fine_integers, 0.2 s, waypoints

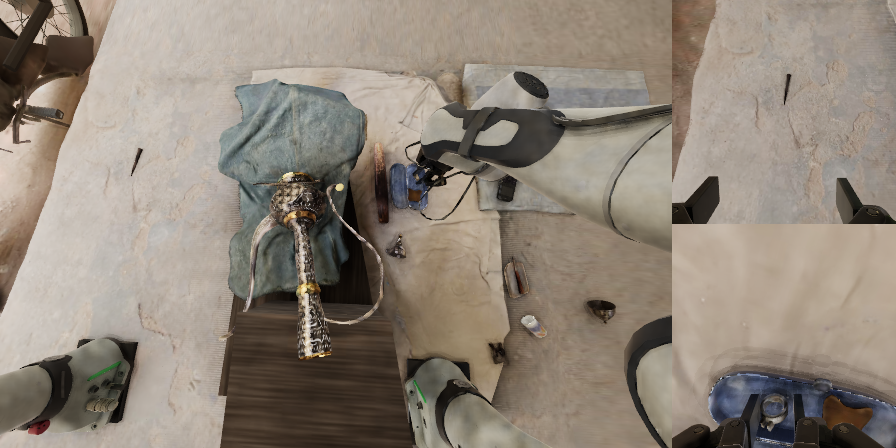R 598 -433 23, -6 19 -98, -95 -31 0, 29. L 353 525 390, 47 0 -88, 1 -100 1, 88. Camera 298 -197 685, 20 3 -98, 5 -100 -2
59782,-43286,2347,-24383,17703,2463,2861,35275,52506,39036,30395,181,7651,8780

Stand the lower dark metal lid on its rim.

59798,-43280,6384,-24306,17620,2428,2874,35274,52505,39035,30395,181,7651,8780
